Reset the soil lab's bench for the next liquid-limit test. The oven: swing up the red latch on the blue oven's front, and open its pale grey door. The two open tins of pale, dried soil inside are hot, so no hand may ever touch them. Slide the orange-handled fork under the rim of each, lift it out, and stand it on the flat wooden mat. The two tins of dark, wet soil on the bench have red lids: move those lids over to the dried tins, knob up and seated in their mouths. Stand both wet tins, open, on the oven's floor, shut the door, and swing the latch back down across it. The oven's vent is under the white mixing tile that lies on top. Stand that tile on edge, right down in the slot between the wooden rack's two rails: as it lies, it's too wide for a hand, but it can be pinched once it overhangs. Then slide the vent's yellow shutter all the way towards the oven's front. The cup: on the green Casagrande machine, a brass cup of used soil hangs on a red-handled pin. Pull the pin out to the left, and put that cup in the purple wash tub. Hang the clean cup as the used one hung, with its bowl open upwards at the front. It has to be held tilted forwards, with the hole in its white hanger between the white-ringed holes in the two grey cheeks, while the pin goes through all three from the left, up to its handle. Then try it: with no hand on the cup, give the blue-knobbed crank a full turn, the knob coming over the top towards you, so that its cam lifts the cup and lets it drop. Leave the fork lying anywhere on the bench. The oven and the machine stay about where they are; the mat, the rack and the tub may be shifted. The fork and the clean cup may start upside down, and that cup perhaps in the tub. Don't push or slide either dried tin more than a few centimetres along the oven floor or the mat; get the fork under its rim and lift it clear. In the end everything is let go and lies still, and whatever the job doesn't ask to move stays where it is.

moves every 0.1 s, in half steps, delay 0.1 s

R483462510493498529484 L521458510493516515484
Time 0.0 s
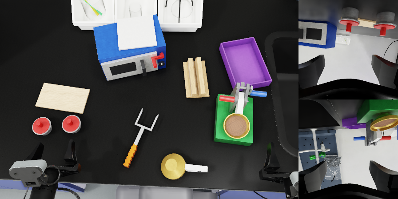C565 R579672295508517598401493510086 L426679303501527596401511498086

R468422521484494556484 L542416522485532530484
R442378546476490585491 L569366545485550546491
R426356564472488599500 L585328566491562551500
R410358583466486604500 L588342576497560549500
R434408559475490571500 L571380563503548534500
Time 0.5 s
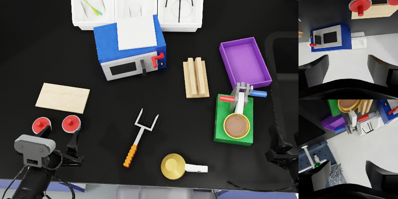C565 R570652302492530595413451508071 L435664309517542589403489523071

R430416563473488569500 L582386572505554530500
R418412579469486571500 L599380588509562529500
R395390599464482584500 L619368607513570531500
R385388610461480586500 L632376611519574526500
R378394609460478584500 L642386610522576522500
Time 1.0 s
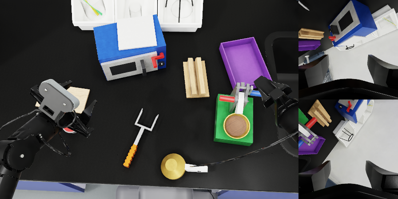C565 R554632321467539586449416518071 L452646328539551577427467559071

R372402607458474583500 L649400605528576517500
R368408606458472583500 L657404599533576513500
R380416587463472574500 L647414582535570507500
R392424565468474566500 L635420565534562503500
R428438521482480542500 L591424525526542495500
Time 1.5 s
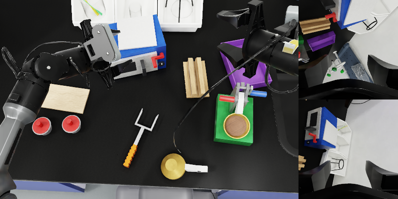C565 R531619349437537569493410542071 L478640355562552558469448580071

R458448486494484525500 L555422490517526490500
R478452462503488512500 L529418469511516487500
R483450455507488509500 L522414464511512485500
R483450455507488507500 L522416462510510483500
R485450455507488507500 L520418464510510483500
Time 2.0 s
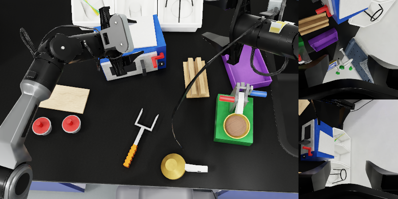C565 R525618355431535564502413550071 L485641360567552553480444581071

R488454461507490505500 L517428466509508485500
R493466473506494503500 L512448475507506491500
R499482486 L507474487504502496500
R500496496 L502492496
R500504502
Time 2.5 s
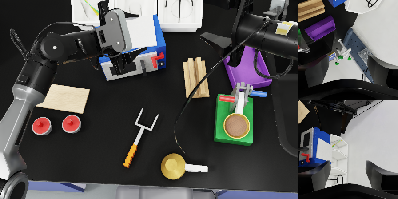C565 R523612350427531561502412547071 L487631356572545552480442579071

R502504504
R502504502
R502504502
R500504502
R500504502
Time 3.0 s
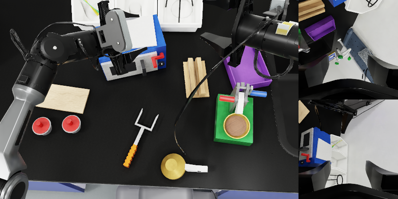C565 R523612350427531561502412547071 L487631356572545552479442579071

R502504502
R500504502
hold
R520532520508508479460 L493532531476476500460
R538562538520514458460 L488564562452454503460
R567596562537518424474 L486576576446442501473
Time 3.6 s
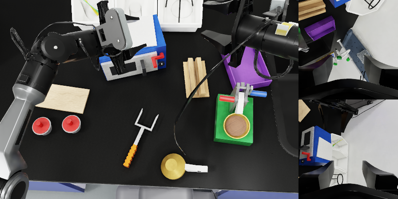C565 R525614351430533563498411545047 L487632357570548553474448581047

R586614574548520399493 L482576578454442503492
R589606569557512384500 L479560570466444501500
R587592566560504377500 L479546566474446503500
R570568553562492375500 L477534567480444500500
R555552547562484375500 L475528569486442499500
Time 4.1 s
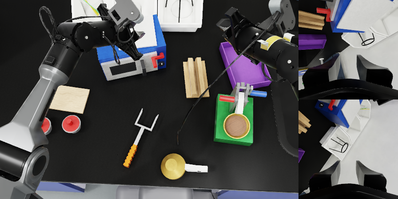C565 R540637362462548579442421520031 L485646371548566558441474577030

R530534535562472377500 L473520569492440497500
R509520527564462381500 L473512569498440496500
R492510519562456381500 L473502569503440494500
R485506514562454381500 L473494569509440493500
R479500506561458389500 L473486569515440492500
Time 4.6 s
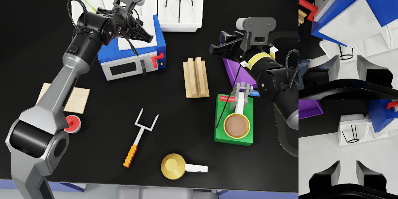C565 R545649366477543588403484483031 L482653383526571565413487548030

R478490504550468417500 L477478549516460498500
R476488500550470417500 L477472549520460498500
R467490493555466412500 L479470570527448489500
R454496485562458399500 L480470597536430478500
R431498469566448399500 L478490603531448487500
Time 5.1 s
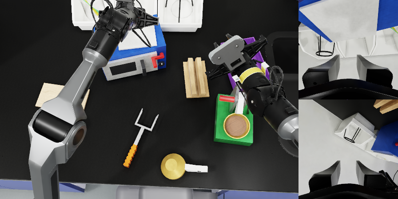C565 R542654364477532592421549463031 L482656395508567574401497513030

R411498455568438401500 L473506595522472498500
R391502435569430409500 L472492561517490510500
R377508416570422415500 L469470531515496513500
R380508410561426431500 L465450514516498515500
R390508411553430446500 L469436509518498514500
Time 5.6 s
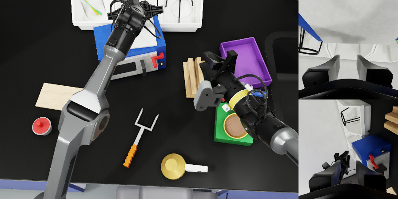C565 R528660353455520587486595471031 L483666408500564577400505495030

R421496438537452470500 L471436509520498514500
R448488463523470490500 L471438509517498512500
R466484481512482501500 L475448507515498513500
R475486486508488503500 L479458506513498511500
R477486488507488505500 L484472506509498507500
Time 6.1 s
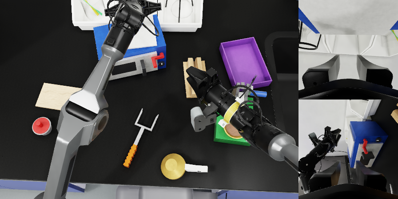C565 R519662345441518578510598486031 L481661408498561579400503495030

R477486488507488505500 L490486505507500505500
R481488490507490505500 L496500502
R487492493502494504500
R494496497
hold
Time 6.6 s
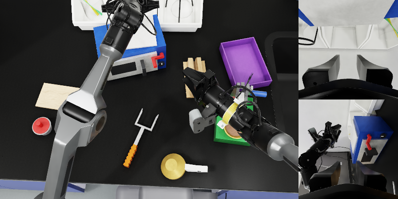C565 R516660344436514576510599490031 L479658409496558582400499496030

hold
hold
hold
hold
hold
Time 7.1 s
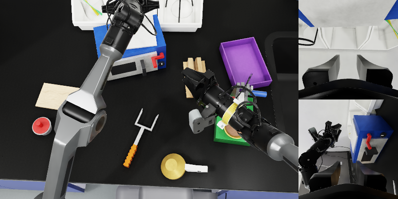C565 R516660344436514576509599489031 L479658409496558581400500496030

L500508500
L500516502
L500536502
L500554504
L502566504
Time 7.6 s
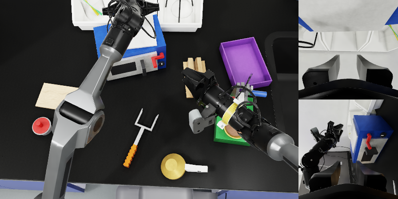C565 R516660344436514576509599489031 L479662409496558581400499496030

L502570504498498500500
L500566502
L498562500
L499546488
L501542472
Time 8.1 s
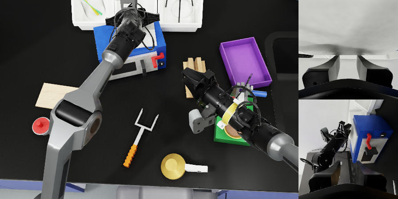C565 R516660344436514576509599489031 L479672409497556583400501496030

L500542462490498505500
L504544455488496505500
L505546453488496505500
L505548451488496505500
L505548451488496505500
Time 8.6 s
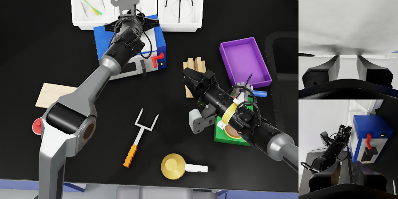C565 R516660344436514576509599489031 L479671404497554584400502496030

L503550449488496505500
L503550451486496505500
L502552456487496507500
L501552468487494507500
L500552478487494507500
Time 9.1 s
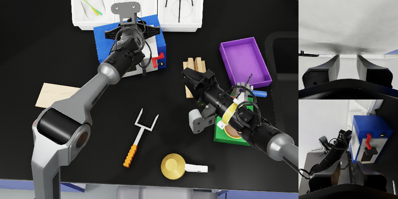C565 R516661344436514576509599489031 L480671397498554584400502497030

L500522484488496505500
L501494486488496505500
L501474486488496505500
L499456490492496505500
L499460492494498505500
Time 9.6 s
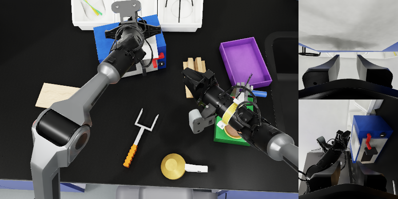C565 R516661344436514576509599489031 L481668396498556583400502496030

L499474492494498505500
L501496492492498505500
L499508494492498505500
L501514494492498505500
L501514494494498503500
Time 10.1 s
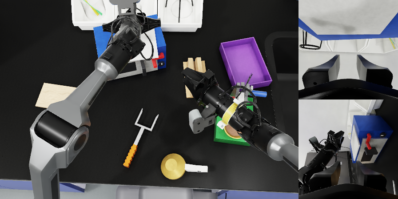C565 R516661344436514576509599489031 L480661395498556583400502497030

L501514494494498503500
L502516496494498503500
L502514496494498503500
L504512498
L504512500
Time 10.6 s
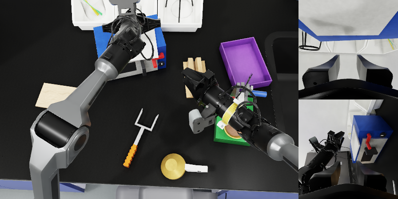C565 R516661344436514576509599489031 L480661395497557582400501495030

L502510500
L500506500
hold
hold
hold
L483500494500504500470
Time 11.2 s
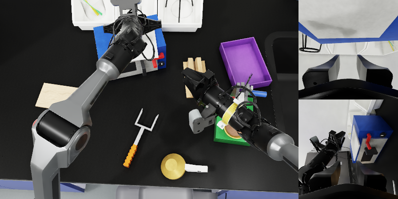C565 R516661344436514576509599489031 L481663395497558581400500496030

L466498485498506500470
R456504523504510504500 L422486466498516500483
R410510543509518505500 L385470451500522500500
R376516565511528505500 L368458445502526500500
R371518575511534505500 L372454447502526498500
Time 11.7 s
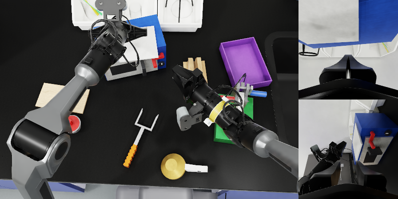C565 R507662348440512579507599490031 L468661388503561579400498505000

R391516573509532505500 L410466461502520498500
R415514569509524505500 L441478474502516498500
R451508555508514503500 L475490488504508496500
R476498543510508501500 L492498499503504494500
R490484521510502501500 L501500506503500492500
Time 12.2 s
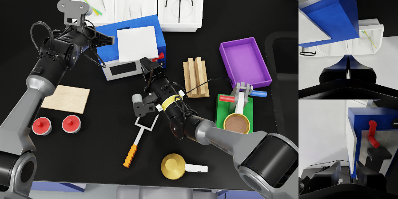C565 R487671361454512588503599489031 L451655379511563577401496517000

R495472509512498501500 L503500510505498491500
R498464502512498501500 L503500510505498491500
R498462500512498501500 L501500510505498491500
R498462500512496501500 L501500508503498494500
R498462500512496501500 L503502506
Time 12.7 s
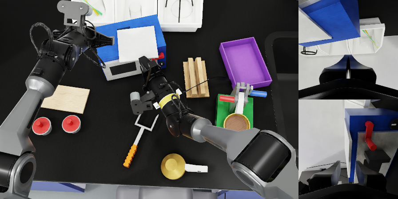C565 R486673363456512589503599489031 L452655380512561578402498517000

R498466500510498501500 L500502504
R500472500508498501500 L500504502
R502478500 L500504502
R502488500 L500504500
L500504500
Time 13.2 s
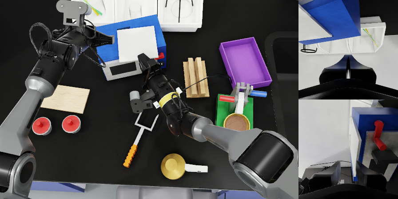C565 R486669364454507589503600493031 L452655380513560579401499517000

L500504500
hold
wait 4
R500512500
R500520500
R497530508
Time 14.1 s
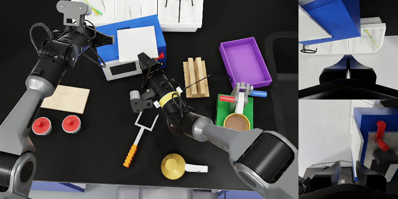C565 R486668364454506589502600494031 L452655380513561578401499517000

R493542515
R487538527
R480520538
R479508534
R485510526
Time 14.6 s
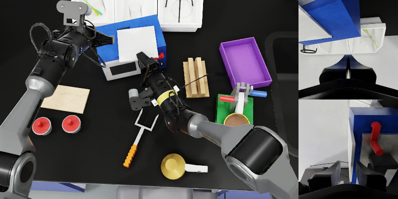C565 R484672368455505589502600495031 L452655380513561578401499517000

R489514513
R493514507
R494512503
R496510502
R496510500
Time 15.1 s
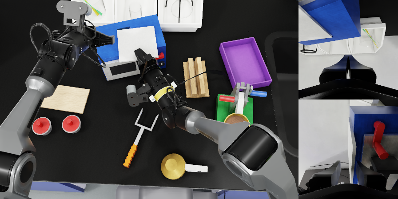C565 R483673370455505589501600495031 L452655380513561578401499517000

R496510500
R496508500
R498506500
hold
hold
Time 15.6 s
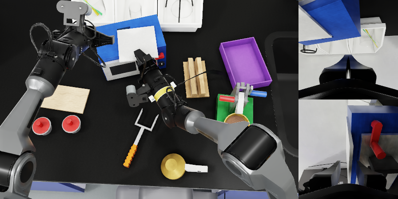C565 R483674370454507589502600493031 L452655380513561578401499517000

hold
hold
R500500500500500500469
R500500500500500500469
R500500500500500500483
hold
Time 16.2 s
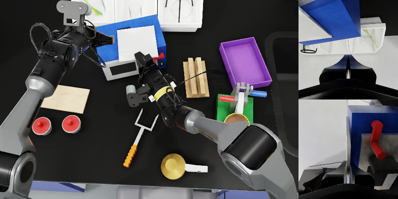C565 R482674370454507589502600494005 L452655380513561578401499517000

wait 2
R499482492
R496462484
R504446455500498498496
R511432427
R515418406500498502496
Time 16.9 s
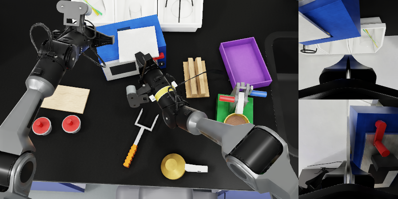C565 R483671367454509588505600492005 L452655380513561578401499517000

R516414398
R523400405489496515496
R531388412477494528496
R542374415462488544496
R545370413453484553496
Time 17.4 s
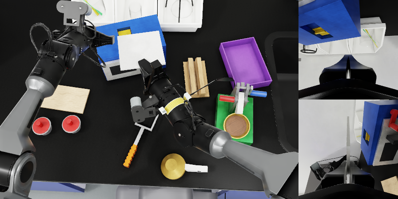C565 R488650349451511586496599486005 L452655380513561578401499517000

R544380401449476555496
R541392393449474553496
R538408382453470549496
R537420374454468543496
R537436368454466539496
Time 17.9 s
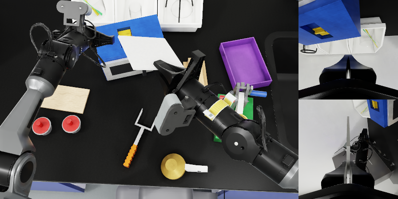C565 R498620326434511574466584458005 L452655380513561578401499517000

R536450362453466535496
R534466356454464527496
R533474354458464522496
R531484352460462518496
R527490353462460518496
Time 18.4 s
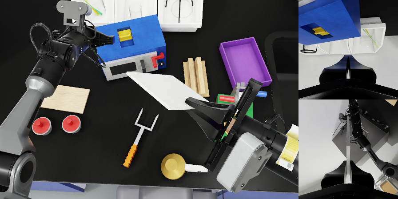C565 R511602294417505555461566435005 L452655380513561578401499517000

R516504378465466512496
R504510405469470509496
R489518455472480505496
R473526493476486500496
R465528516476490498496
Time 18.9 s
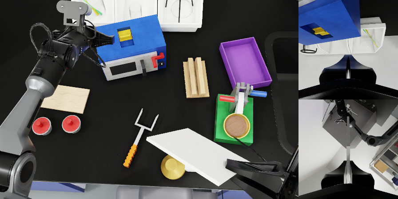C565 R521597269409500541467559426005 L452655380513561578401499517000

R464526524476492498496
R464524524478492498496
R464524524480492498496
R468522523482494498496
R476520521485496495496
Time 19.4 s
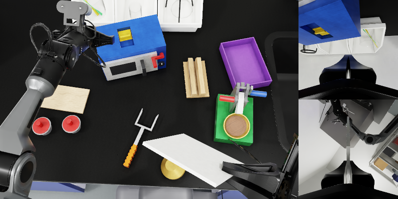C565 R519598269408502538469554422005 L452655380513561578401499517000

R485512512492498497496
R492504505
R498500500
hold
hold
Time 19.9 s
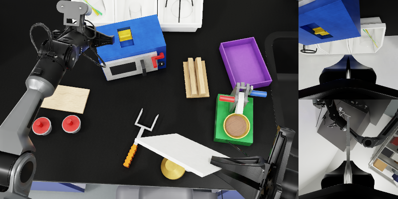C565 R516600272407506537471551419005 L452655380513561578401499517000

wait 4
R484486498501494512496
R465476493502490522496
R455474496501490528496
R454478503499492528496
R457490510496498524496
R459500510496502521496
